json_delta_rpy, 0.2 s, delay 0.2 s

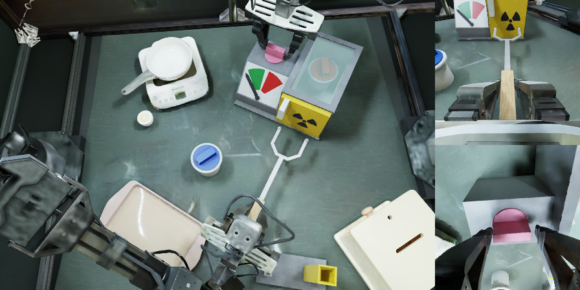R 232 -96 129, -1 -2 -100, -51 -86 2, 50. L -106 -30 55, 79 -45 -43, -50 -87 0, 18. Camera -222 9 732, 36 5 -93, -3 -100 -7

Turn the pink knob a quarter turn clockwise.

{"right": {"position": {"x": -0.8, "y": 0.2, "z": 9.1}, "rotation": {"roll": 0.1, "pitch": -0.1, "yaw": 0.0}}, "left": {"grip": 0.06}}
